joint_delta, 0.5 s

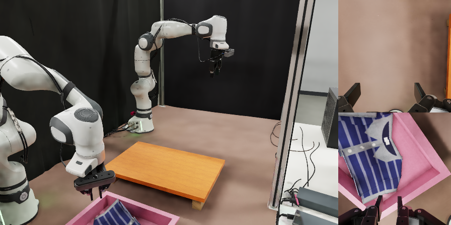R joints -3 -16 8 -150 14 125 37, 373 -457 180, -16 16 -97, -68 -73 -1, 27. L joints 2 -1 -7 -90 1 87 0, 539 492 470, -4 1 -100, -9 -100 -1, 88. Camera 948 -1052 768, -40 86 -32, 91 42 0

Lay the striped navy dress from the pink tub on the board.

R501513509433544579556499
